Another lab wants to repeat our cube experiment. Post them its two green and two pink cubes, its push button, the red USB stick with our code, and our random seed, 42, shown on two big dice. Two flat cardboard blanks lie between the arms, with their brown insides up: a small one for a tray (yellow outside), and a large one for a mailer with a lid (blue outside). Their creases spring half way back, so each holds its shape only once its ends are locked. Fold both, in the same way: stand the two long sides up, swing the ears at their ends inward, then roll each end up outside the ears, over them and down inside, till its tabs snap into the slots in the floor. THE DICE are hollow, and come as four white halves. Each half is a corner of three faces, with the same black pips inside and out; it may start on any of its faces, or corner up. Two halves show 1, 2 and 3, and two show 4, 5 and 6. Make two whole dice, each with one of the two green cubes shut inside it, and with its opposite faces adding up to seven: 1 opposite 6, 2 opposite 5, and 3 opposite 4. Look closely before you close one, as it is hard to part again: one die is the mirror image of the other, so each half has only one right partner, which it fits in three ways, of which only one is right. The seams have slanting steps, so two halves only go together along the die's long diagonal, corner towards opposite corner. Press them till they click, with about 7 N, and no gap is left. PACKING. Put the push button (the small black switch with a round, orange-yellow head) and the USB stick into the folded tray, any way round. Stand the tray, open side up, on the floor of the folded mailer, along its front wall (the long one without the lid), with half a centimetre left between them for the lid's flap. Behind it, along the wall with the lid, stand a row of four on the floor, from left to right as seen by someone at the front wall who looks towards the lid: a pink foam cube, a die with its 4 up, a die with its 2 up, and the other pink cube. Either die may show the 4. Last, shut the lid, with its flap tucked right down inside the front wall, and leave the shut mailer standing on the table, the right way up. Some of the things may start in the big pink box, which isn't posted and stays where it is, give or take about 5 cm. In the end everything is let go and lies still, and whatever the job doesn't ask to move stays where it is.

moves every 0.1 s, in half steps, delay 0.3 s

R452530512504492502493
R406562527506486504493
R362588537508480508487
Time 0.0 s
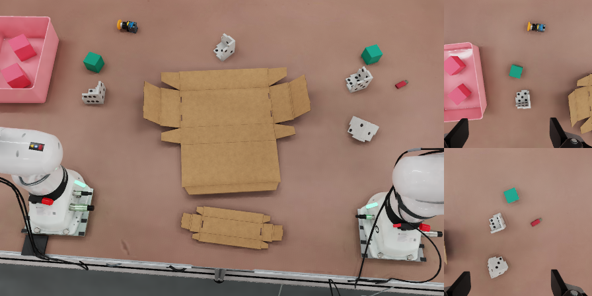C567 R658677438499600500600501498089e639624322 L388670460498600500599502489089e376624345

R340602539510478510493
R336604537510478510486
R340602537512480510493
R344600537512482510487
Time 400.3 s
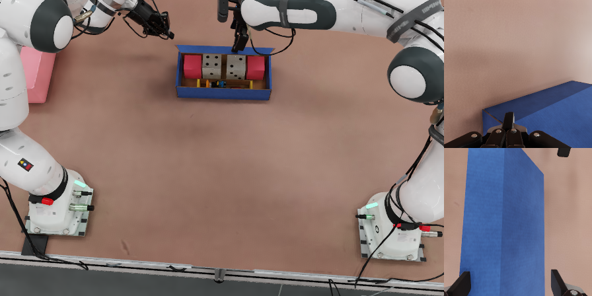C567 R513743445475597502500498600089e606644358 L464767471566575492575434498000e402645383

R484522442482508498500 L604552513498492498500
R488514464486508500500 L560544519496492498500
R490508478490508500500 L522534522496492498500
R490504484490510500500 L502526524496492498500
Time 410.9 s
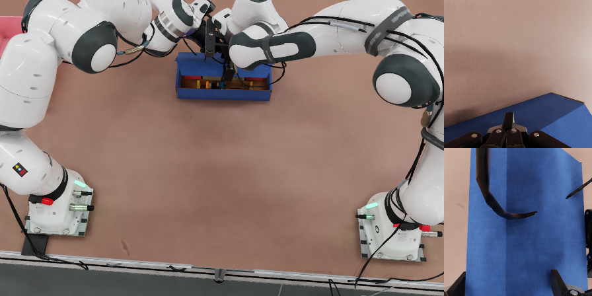C567 R506763433477597504501496600089e600648358 L512781463566575494575434500000e421662386

R520500486510506494500
R518502488510506494500
R518502488510506496500
R518504486510506496500
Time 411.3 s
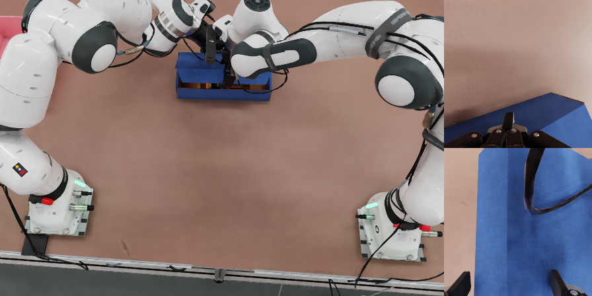C567 R506766429477597506501494600089e600647357 L512781463566575494575434500000e421662386

R518500490508506496500
R518494492508504494500
R516490496508504494500
R516488498508506496500
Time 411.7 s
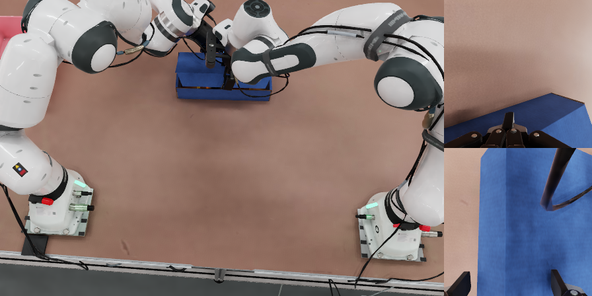C567 R506768428477597507501493600089e600647356 L511781463566575494575434500000e421662386

R516488498508506496500
R516488498508506496500
R512486496506504496500
R508486496
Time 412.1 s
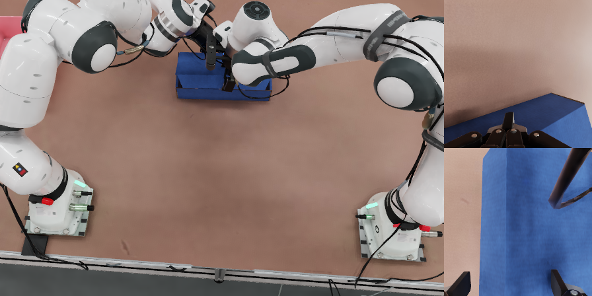C567 R507769428478597507501493600089e600647356 L511781463566575494575434500000e421662386

R504490500
R502496502
R502502504
R500506504
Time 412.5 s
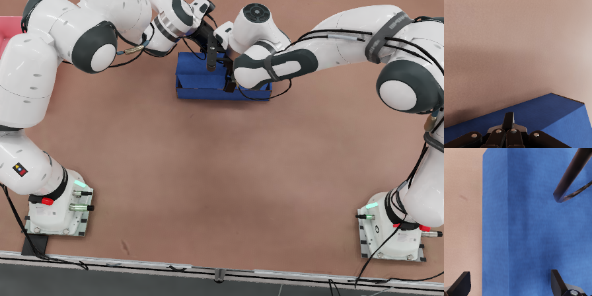C567 R508767427480597511503490599089e600645354 L511781463566575494575434500000e421662386

R498504502
R496504502
R496504502
R496504502
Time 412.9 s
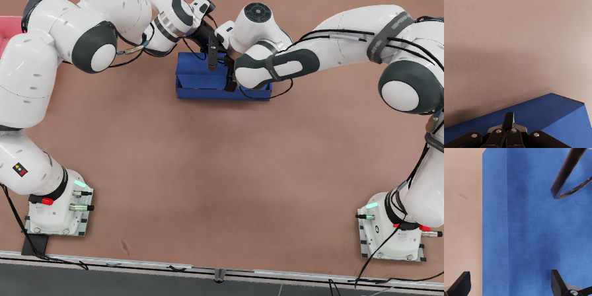C567 R509766427480597511503489599089e600645353 L511781463566575494575434500000e421662386

R496504502
R496504502
R496504502
R496504502
R496504502
R496504502
R494502502
R494502502
R494500504
R494498504
R494498502
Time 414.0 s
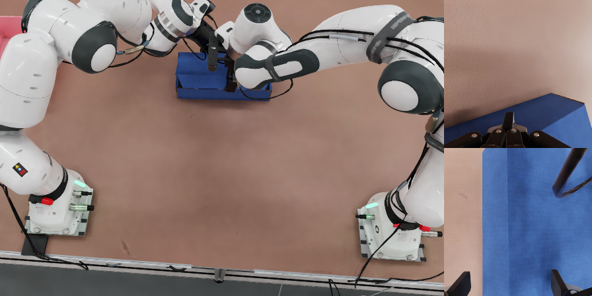C567 R509767427480597511503490599089e600645353 L511781464566575494575434500000e421662386

hold
hold
hold
hold
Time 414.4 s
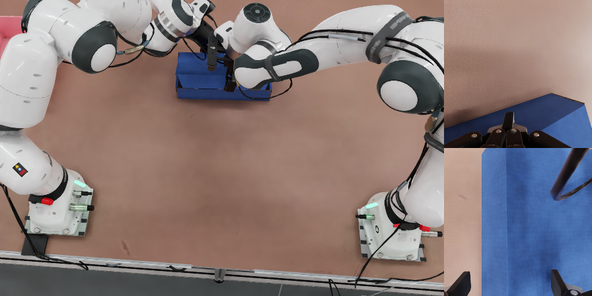C567 R509767427480597511503489599089e600645354 L511781464566575494575434500000e421662386

hold
R502508500504500500500
R502516502510500500500
R502524502514500500500
R504530498516502500500
R508526506512504500500
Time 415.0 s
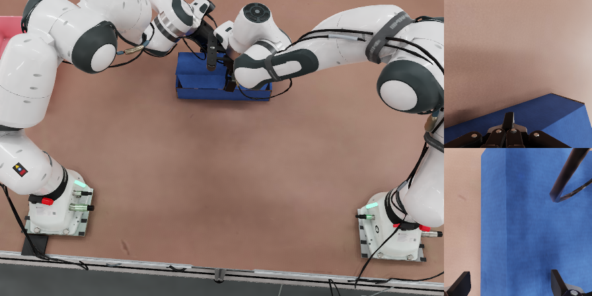C567 R508767428480597512503489599089e600645354 L511781464566575494575434500000e421662386

R510516518508504498500
R512508530506504498500
R512504540506504498500
R506502532506502498500
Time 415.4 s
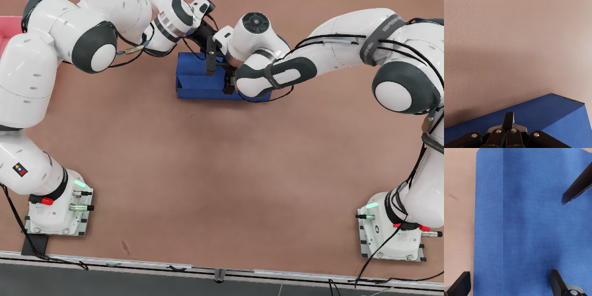C567 R507771429479596517502483598089e598647354 L511781464566575494575434500000e421662386

R506504538504502498500
R506506542
R506506546502502498500
R506506542 L502500496
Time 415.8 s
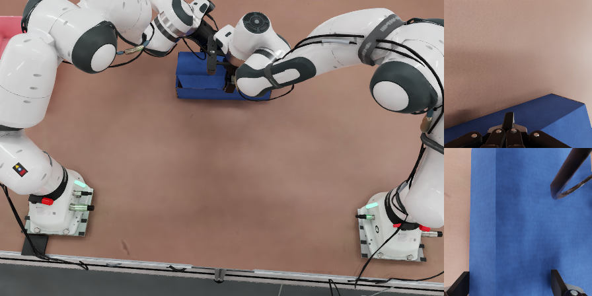C567 R508771431479596518502482598089e598647355 L511781464566575494575434500000e421662386

R508506540498502498500 L502500496
R508504538 L502500496
R508502536496500500500 L502500496
R506502536494498500500 L502500496
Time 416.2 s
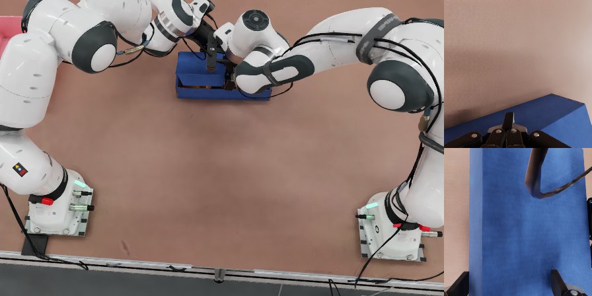C567 R508772434480596519503482598089e597649357 L511781464566575494575434500000e421662386

R506500528494498500500 L502500496
R504500522 L502500496
R504500514 L502500496
R502498512 L502500496
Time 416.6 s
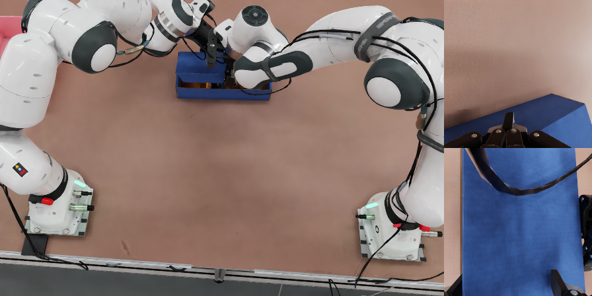C567 R508773438480596518504483598089e597651359 L511781464566575494575434500000e421662386

R502498512 L502500496
R502498512 L502500496
R502500512 L502500496
R504500512 L502500496
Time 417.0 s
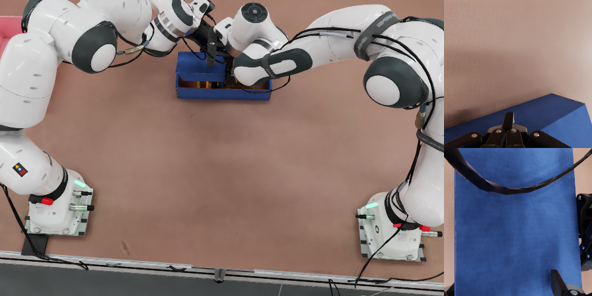C567 R509773439481597517504484599089e597651360 L511781464566575494575434500000e421662386

R504500512 L502500496
R504508510 L502500496
R504512508496498502500 L502500496
R504518506 L502500496
R504520502492498502500 L502500496
R504522500490498502500 L502500496
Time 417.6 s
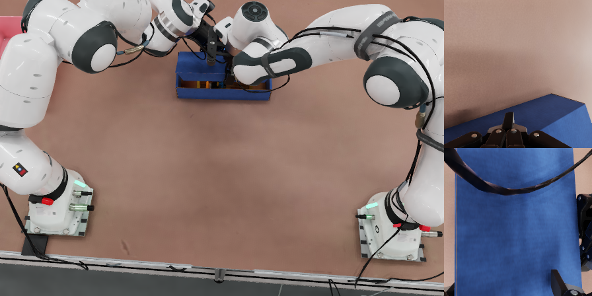C567 R509773439481597516504484599089e597651360 L511781464566575494575434500000e421662386

R504524498486500500500 L502500496
R504526498488500500500 L502500496
R504528498490500500500 L502500496
R504528496494500500500 L502500496
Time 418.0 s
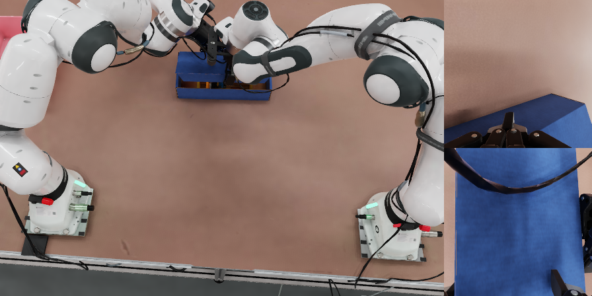C567 R508773438480597514504487599089e598652360 L511781464566575494575434500000e421662386

R504528496 L502500496
R504530496 L502500496
R504530496 L502500496
R504530496 L502500496
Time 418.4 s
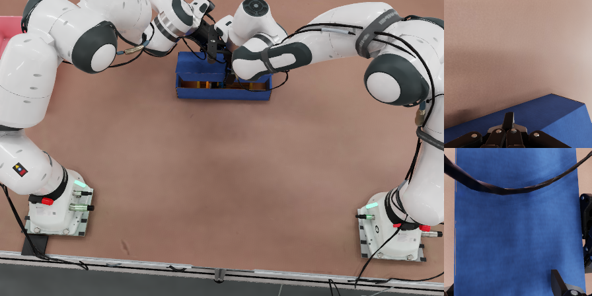C567 R508773438480597512504489599089e598652361 L511781464566575494575434500000e421662386

R504530496 L502500496
R504524502504498500500 L502500496
R504518508514498500500 L502500496
R504522512522498500500 L502500496
R504524514530500498500 L502500496
R506526512530502498500 L504500494
R508524510528502498500 L504502492
R508518510522502500500 L504502492
R508512510514502500500 L504502492
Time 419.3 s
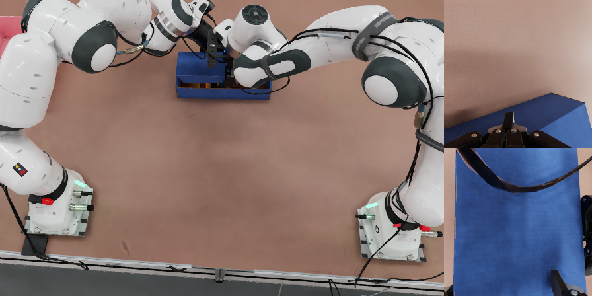C567 R508774439479596517502483599089e597652360 L511781465566575495575434500000e421662386

R510508508510504500500 L504502492
R510508508506504500500 L504502492
R510508508506504500500 L504502492
R510508508506504502500 L504502492
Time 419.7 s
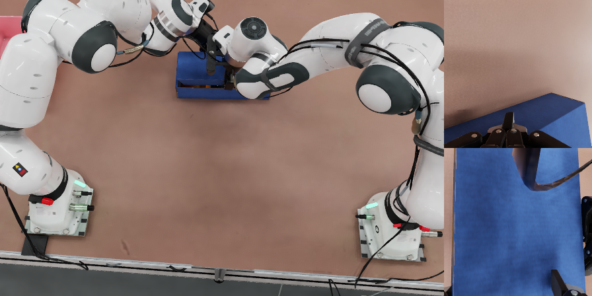C567 R508776439480594526501474596089e593652357 L511781465566575495575434500000e421662386

R510508508506504502500 L504502492
R510508508506504502500 L504502492
R510508508506504502500 L504502492
R510514506496504502500 L504502492
R510522502486504502500 L504502492
R510522502484504502500 L504502492
R508522498476502500500 L504502492
R508524492468500500500 L504502494
R508524486466500500500 L504502492
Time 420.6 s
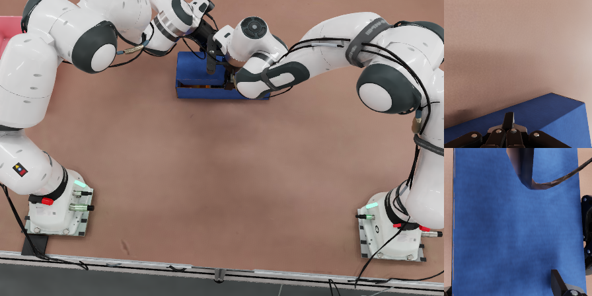C567 R508777439480595526502474597089e594652357 L511781465566575495575434500000e421662386

R508528480464500500500 L504502492
R508534478470500498500 L504502492
R508540478478500498500 L504502492
R508544478484500496500 L504502494
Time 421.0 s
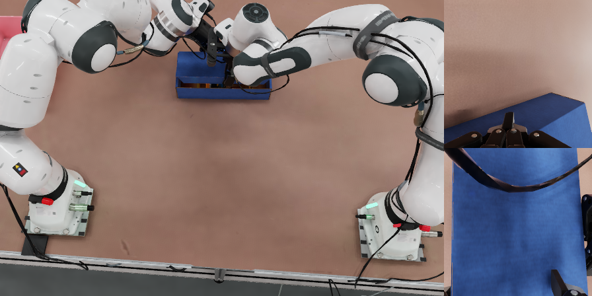C567 R508774439479597514503487599089e598653361 L511781465566575494575434500000e421662386

R508548478488500498500 L504502492
R508548478488500498500 L504502492
R508548478488500498500 L504502492
R508548478488500498500 L504502494
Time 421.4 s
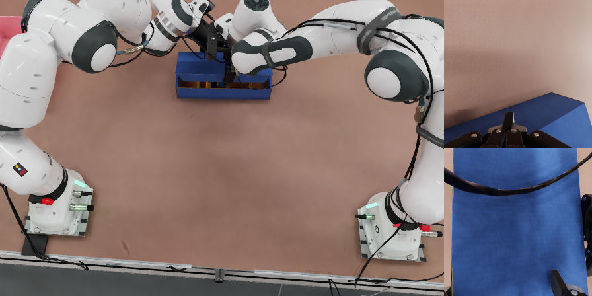C567 R508773439478597507503493600089e599653364 L511781465566575494575434500000e421662386

R508548478488500498500 L504502494
R508548478488500498500 L504502492
R508550474492500498500 L504502492
R508552470494500496500 L504502494
R508554466 L504502494
R508556460498500496500 L504502494
R508558456 L504502494
R508560454502500496500 L504502494
R508556456 L504502494
R508554456 L504502494
R508552456498502494500 L504502496
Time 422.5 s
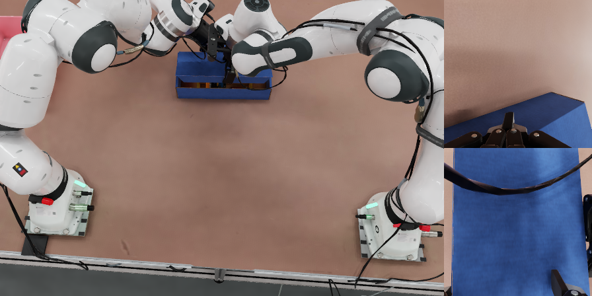C567 R508773438478597507503493600089e599653364 L511781464566575494575434500000e421662386

R508552458496502494500 L502500496
R508552458496502494500 L502500496
R508552458496502494500 L502500496
R508552458496502494500 L502500496
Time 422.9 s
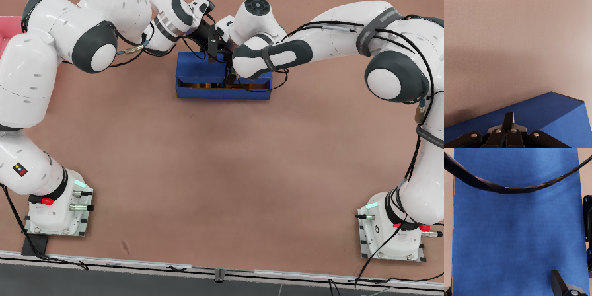C567 R508774438477597509503491600089e599653363 L511781464566575494575434500000e421662386

R508552458496502494500 L502500496
R508550450494502494500 L502500496
R508548444492502494500 L502500496
R508548444492502494500 L502500496
R507548438492502494500 L502500496
R507546432490502494500 L502500496
R507546430490502494500 L502500496
R507544424488502494500
R507544420488502494500
R509542420488502494500
R509542422488502494500
R509542426488502494500 L496500504
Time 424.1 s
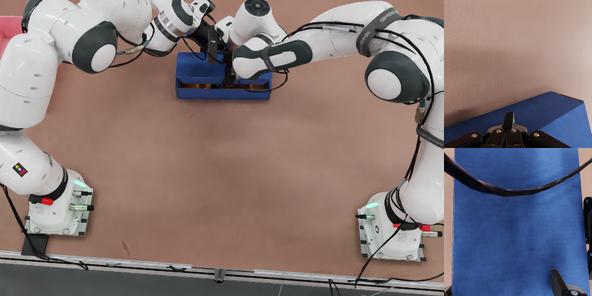C567 R507774438477597509503491600089e599653363 L512781463566575493575434500000e421662386

R511542428488502494500 L496500506
R511542428488502494500 L496500506
R511542428488502494500 L494500506
R511542428488502494500 L496500506
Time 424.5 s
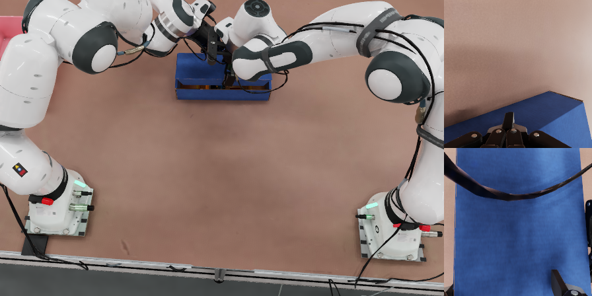C567 R507774437477597509502491600089e599653363 L512781463566575493575434500000e421662386

R511542428488502494500 L496500506
R511542428488502494500 L496500506
R511542428488502494500 L496500506
R511542428488502494500 L496498506
R511542428488502494500 L498498506
R511542428488502494500 L498498504
R511542428488502494500 L500496504
R511542428488502494500 L500496502
R511542428488502494500
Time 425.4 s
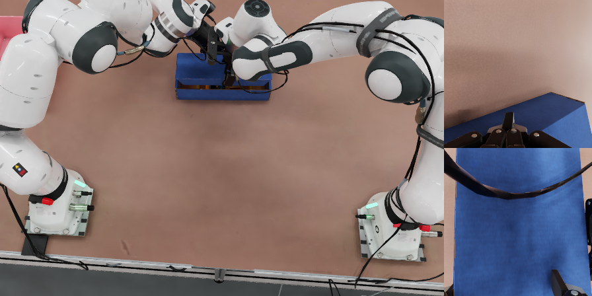C567 R507774437477597509502491600089e599653363 L512782463566575494575434501000e421662386

R511542428488502494500
R511542428488502494500
R511542428488502494500
R511542428488502494500
R511542428488502494500
R511542428488502494500
R511540436492502494500
R512536444496502494500
R510534452500502494500
R510532460502502494500
R510530468506504494500
R510526476508504494500
R510522482510504494500
